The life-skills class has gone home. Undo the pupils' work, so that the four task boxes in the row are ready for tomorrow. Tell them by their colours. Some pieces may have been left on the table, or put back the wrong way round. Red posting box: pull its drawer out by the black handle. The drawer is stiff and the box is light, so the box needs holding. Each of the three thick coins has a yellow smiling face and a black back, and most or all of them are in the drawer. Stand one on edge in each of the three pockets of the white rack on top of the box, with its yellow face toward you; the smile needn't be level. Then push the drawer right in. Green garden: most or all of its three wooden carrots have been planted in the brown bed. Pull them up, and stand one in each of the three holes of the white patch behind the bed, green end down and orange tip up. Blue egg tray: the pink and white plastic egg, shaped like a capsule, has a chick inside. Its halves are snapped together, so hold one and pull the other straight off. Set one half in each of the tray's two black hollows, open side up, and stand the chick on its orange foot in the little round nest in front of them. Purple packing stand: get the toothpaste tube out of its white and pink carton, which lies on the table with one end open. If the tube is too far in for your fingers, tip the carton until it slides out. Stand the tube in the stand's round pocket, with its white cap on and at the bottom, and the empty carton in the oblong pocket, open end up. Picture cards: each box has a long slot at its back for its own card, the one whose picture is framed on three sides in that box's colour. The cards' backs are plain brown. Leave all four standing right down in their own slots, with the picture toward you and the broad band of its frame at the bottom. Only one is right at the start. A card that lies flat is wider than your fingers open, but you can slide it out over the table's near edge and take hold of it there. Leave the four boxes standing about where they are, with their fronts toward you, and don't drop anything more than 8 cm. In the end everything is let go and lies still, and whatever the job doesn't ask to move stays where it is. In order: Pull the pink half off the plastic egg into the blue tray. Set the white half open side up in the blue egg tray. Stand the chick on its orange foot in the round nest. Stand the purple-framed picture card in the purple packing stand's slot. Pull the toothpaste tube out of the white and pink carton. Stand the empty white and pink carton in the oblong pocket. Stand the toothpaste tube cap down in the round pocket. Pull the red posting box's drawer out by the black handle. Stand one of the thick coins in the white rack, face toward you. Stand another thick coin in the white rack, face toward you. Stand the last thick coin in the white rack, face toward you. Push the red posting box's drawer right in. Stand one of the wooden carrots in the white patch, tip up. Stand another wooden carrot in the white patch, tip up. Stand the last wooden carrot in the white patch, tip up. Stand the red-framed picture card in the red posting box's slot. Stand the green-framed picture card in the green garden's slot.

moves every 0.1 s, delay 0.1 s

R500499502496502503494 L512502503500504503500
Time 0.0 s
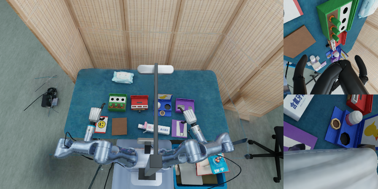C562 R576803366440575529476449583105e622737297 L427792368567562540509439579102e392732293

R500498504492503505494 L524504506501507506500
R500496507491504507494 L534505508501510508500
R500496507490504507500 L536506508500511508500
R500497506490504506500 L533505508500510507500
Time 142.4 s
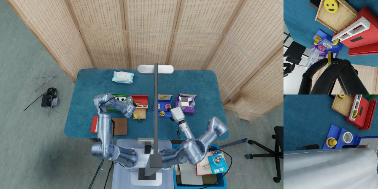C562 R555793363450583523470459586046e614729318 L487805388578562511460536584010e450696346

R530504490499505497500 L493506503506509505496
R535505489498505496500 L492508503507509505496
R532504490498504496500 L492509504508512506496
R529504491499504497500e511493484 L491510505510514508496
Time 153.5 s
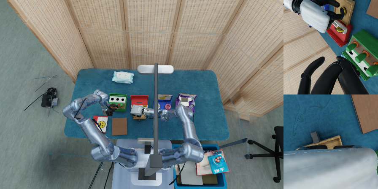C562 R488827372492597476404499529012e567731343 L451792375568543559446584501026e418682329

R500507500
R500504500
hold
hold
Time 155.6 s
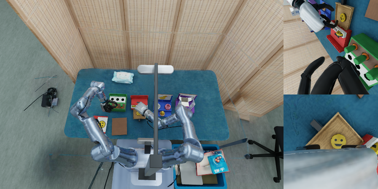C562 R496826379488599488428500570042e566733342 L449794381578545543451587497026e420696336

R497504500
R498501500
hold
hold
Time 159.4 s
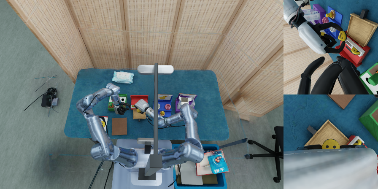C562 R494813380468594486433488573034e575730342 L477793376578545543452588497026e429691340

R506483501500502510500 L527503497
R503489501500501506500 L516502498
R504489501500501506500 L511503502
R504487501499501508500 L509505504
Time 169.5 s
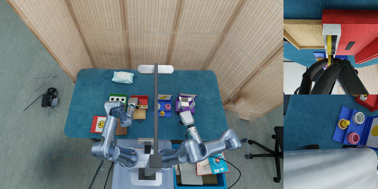C562 R571795357457587524475463589046e625725299 L493821394571571503497500600010e461720347

hold
hold
hold
L500502499
L500503499
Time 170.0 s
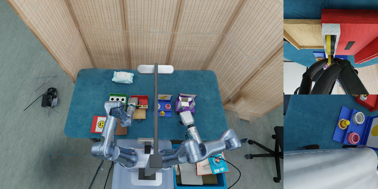C562 R571795357457587524475463589046e625725299 L493822394571571502497500600010e461720347

L500504499
L500505500
L500503500
hold
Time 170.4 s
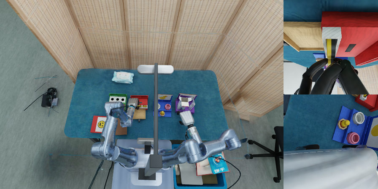C562 R571795357457587524475463589046e625725299 L493823394571571502497500600010e461721347

hold
hold
L500500500500500500524
L500500500500500500524
L500500500500500500513
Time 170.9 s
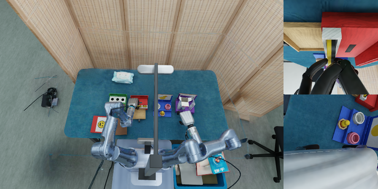C562 R571795357457587524475463589046e625725299 L493823394571571502497500600021e461721346

hold
hold
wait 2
R491504500502497497500 L496487500
R481508500504493494500 L491475499
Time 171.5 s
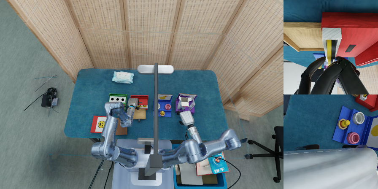C562 R571796357459588525473462589046e624726300 L492822393571571502497501600023e461719347

R470511500505489493500 L490471504502504502500
R467513501505488491500 L492474505503508504500
R475509500504491494500 L495483503502506503500
R475509500504491494500 L499494503502509504500
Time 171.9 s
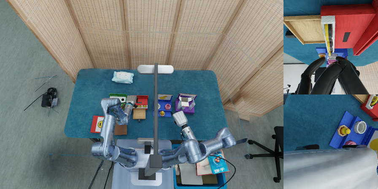C562 R561799358465590525457461582046e622732303 L489813395569573500503498600023e458711347

R471512501505489491500 L502501504503514506500
R474510499504491494500 L501501505503510505500
R474510500504491494496 L500502504503510505500
R470512501505489491500 L502502505503514507500
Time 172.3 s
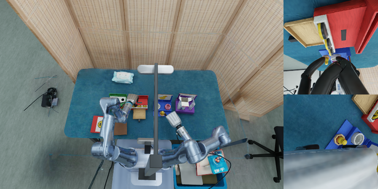C562 R551804358471592527443461572046e618737307 L490812396563577492518495598023e457710348

R474509500504491494500 L501502504503511505500
R475509500504491494500 L501501505503510505500e494502500
R470512501506488491500 L501503505503513506500
R475509500504491494500 L501501505503510505500
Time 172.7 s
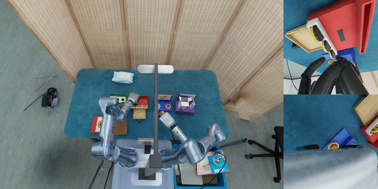C562 R540808359478593530429464560046e613741312 L491813398555582485536493593023e456710348

R476509500504491493500 L500502505503510505496
R470512501505489491500 L502502505503514506500
R474509500503491494500 L501502504503511505500
R475509500504491494500 L500502504503510505500
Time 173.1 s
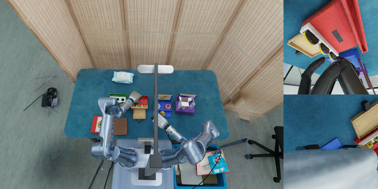C562 R528813359485593533416470546046e606744319 L492814400545587480553492585023e454711348

R471512502506489491500 L501502505503513507500
R475510500504491493500 L501502504502511505500
R475509500504491493500 L501502505503511505500
R470512501505489491500 L501502506504513507500
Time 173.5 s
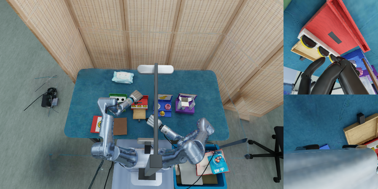C562 R519817360491592538408478532046e599746324 L493814402534591477566494574023e454711348

R475509499504491494500e485505507 L501502503503510505500
R476509500504491494500e485504507 L502502503503511505500
R470512501505489491500 L502503505503514506500
R474509500504491493500 L501502505503510505500
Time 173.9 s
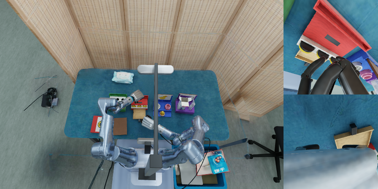C562 R507821360496590544402488516046e592747328 L494815403523594476579496561023e454713348

R477509500504492494495 L499511503503508505500
R478510502504492493495 L500518502502508504500
R477509500503492494500 L500519502501508504500
R486505500502495497500 L500512501501505503500
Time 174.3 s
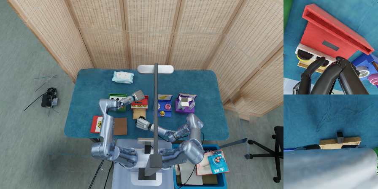C562 R500825360499588548400495506044e585747331 L494820405516596477585499553023e454717348

R492507502502497498500 L500510500
R493509505502498498500 L499512500
R493509504501498498500 L499512500
R494507503 L499510500
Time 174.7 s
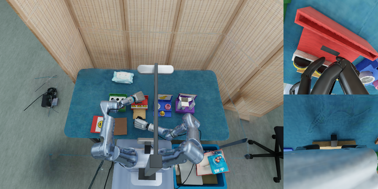C562 R496828362500587550400499502044e581748332 L494824405513597478586500550023e455722347

R495505503501498499500 L499508500
R497503501 L499506500
R498502500 L499505500
R499501499 L500505500
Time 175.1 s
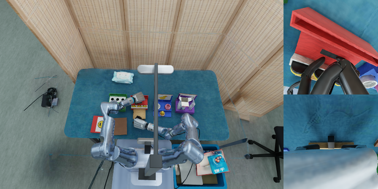C562 R495830363500586550400500500044e578748333 L494827405513597478586500550023e455726346

L499506499
L499506499
L499504500
L499503499
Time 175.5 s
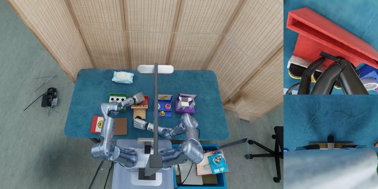C562 R495830363500586550400500500044e578749333 L495829405514597478586499550023e454727346

L499502498
L498502498
L498502498
L499502498
L499502498
L499502499
R500502500 L499503499
R500504501 L499503499
R501505503 L499503498
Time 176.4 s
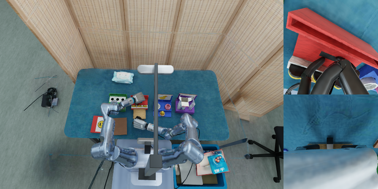C562 R494831363500587550400500499044e578749332 L495829405514597478586499550023e454728346

R501504504 L498503498
R501504504 L498503498
R500504503 L498503498
R500504506 L498503498
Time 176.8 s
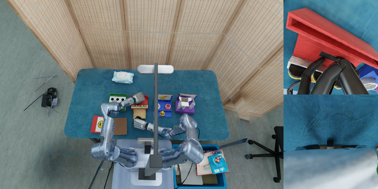C562 R495832364500587550400500500043e577750332 L495829405514597478586499550023e454728346

R500504509 L498503498
R501502518 L498503498
R500500523 L498503498
R500499528 L499503498
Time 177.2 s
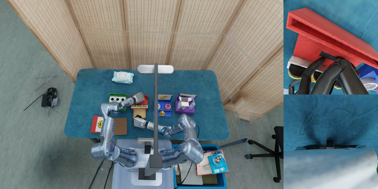C562 R494834368499587549400500499043e574750333 L495829405514597478586499550023e454728346

R500498528 L499503498
R501498528 L498503498
R501498526 L498503498
R501498518 L499503498
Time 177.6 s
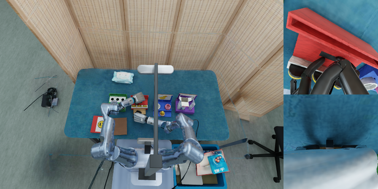C562 R494834378499587549400500499043e570749334 L495829405514597478586499550023e454728346

R501498515 L499503498
R501498515 L498503498
R501498515 L498503498
R501498513 L498503498
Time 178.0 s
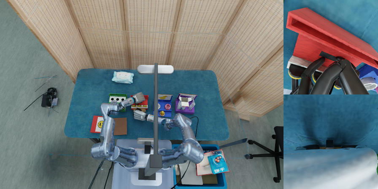C562 R494834383500587549400500499043e568749334 L495829405514597478586499550023e454728346

R501498509 L499503498
R501498509 L499503498
R501498510 L498503498
R501498508 L498503498
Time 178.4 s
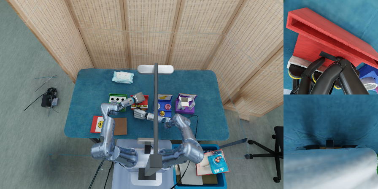C562 R494834386500587549400500499043e566749334 L495829405514597478586499550023e454728346

R501498508 L499503498
R501498509 L499503498
R501498507 L498503498
R501498505 L498503498
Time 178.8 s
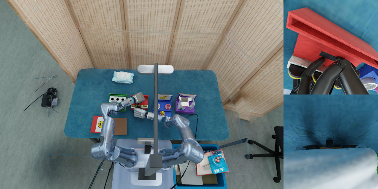C562 R494834387500587550400500499043e565750334 L495829405514597478586499550023e454728346

R501498504 L499503498
R501498504 L499503498
R501498504 L499503498
R501498504 L499503498
R501498504 L499503497
R501498503 L499503497
R501499503 L499503497
R501499503 L499503497
R501499502 L499503497
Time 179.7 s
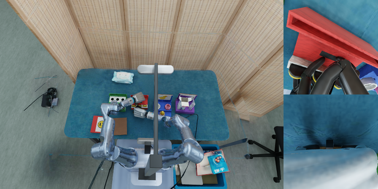C562 R494834388500587550400500499043e565750334 L494829406514597478586499551023e454728346

R501499502 L499503497
R501499502 L499503497
R501491490 L499490497
R501484479 L499477497
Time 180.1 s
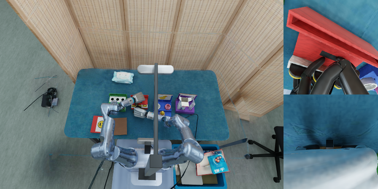C562 R494833388500586551400500499043e566749334 L494829405513597478586500551023e454726346

R509480470496504504500 L495463501499497496500
R518479467494507506500 L491455504499494491500
R527482476492510509500 L484466502497491489500
R530486484492512511500 L481476500497490487500
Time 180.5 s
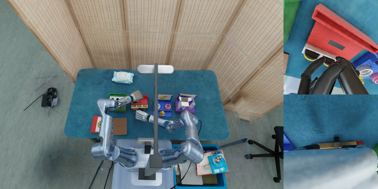C562 R501824377498588547401493508043e580743335 L489815403523594474582496557023e450715348

R523491492495509508500 L485487499498493491500
R522491490494508508500 L485487500498493491507
R527488489494510509500 L484484500497491488507
R523492491495508507500 L484487502498492491500
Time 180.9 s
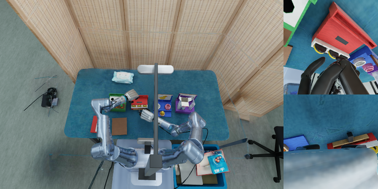C562 R510820375494591542404484521043e590743332 L483812401537589472575490565023e443713347

R522492491495508508500 L485488501498493491505
R527489489494510509500 L483486499497492488505
R522491490495509507500 L484489501498493491500
R522491490495509508500 L485489500498493491505
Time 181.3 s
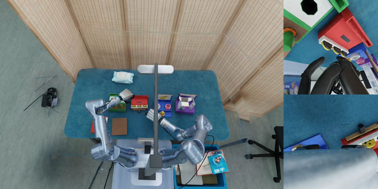C562 R521816372490592537410475536043e599742326 L475808400551581472565485574025e436713345

R527488489494510510500 L482487499497491488505
R523491492496508507500 L483490501498492491500
R521490491496508507500 L484491501498493491505
R525488488494510510500 L483489500497491488505
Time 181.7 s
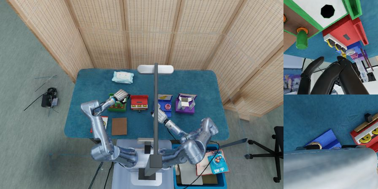C562 R532811368483593532420468550043e607741320 L468805398566570474553481583029e428714343

R522491491495509507500 L482492501499492492500
R522491491495509507500 L484492501499493492505e482503491
R526488489494510510500 L482490500497491488500
R523490492496508507500 L482493501498492492500
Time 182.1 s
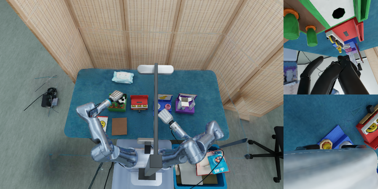C562 R543807365476593528433463564043e613739314 L460804397578559479539480590032e422716340

R522490492496508507500 L483494501499493492500
R526488490494511510500 L481491500498491488500
R522490492496509507500 L482495500498493492500
R521490491495509508500 L484496500498493492505
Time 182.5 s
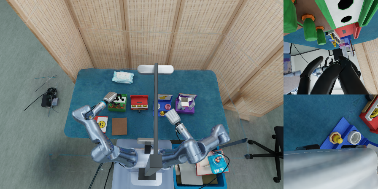C562 R552803363471592527444461573043e618735308 L454803395586549485528480594032e417719337

R526488489494510510500 L481495500498491489505
R523491492496508507500 L482497500498493492500
R522490492496509507500 L482497500498492492500
R525487490494511510500 L479496500497490489500
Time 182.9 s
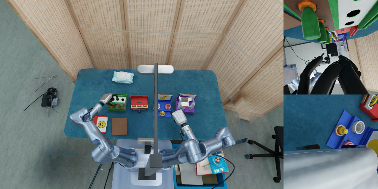C562 R563799360463589525461461583043e622730302 L446803394593535493514483598035e413722333

R520491493496508507500 L483498500498493492500
R514494494497505504500 L482498500499493492500
R513493494496506506500 L478498499497490488500
R510495496498504504500 L472503497496488487500
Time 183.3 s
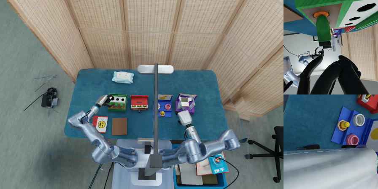C562 R570796358458588524472462588043e625726298 L439803393597523501501488599035e410725330

R502499497 L474503498496489488500
R498500498 L484501499498493493500
R497500498 L487502501499494494505
R497500498 L487503502499493491500
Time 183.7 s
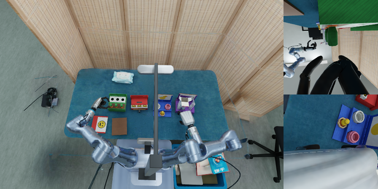C562 R572795357457587525475462589043e625725297 L431806391599507514486496599036e407731324

R497500498 L485505500498493493500
R498500499 L491501501500496497500
L498500504
L502502505501499499500
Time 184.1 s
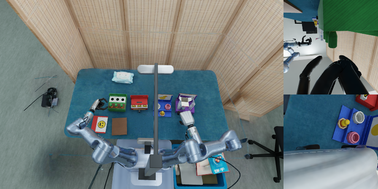C562 R572795357457587525475462589043e625725297 L427809390598502520480500598037e406734322

L503503504
L502503504
L502502504501499499500
L501502504
